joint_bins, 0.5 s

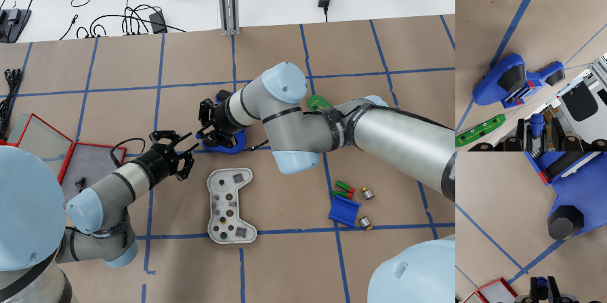R joints 107 -63 106 -154 -59 72, 551 77 118, 14 58 -80, -73 -49 -48, 13. L joints -86 -124 -140 50 51 235, 530 112 115, 69 -57 -45, 73 49 48, 29. Camera 171 -12 823, 42 4 -91, -3 -100 -6

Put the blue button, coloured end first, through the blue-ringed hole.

128 128 128 128 128 128 1 129 135 125 123 127 129 87
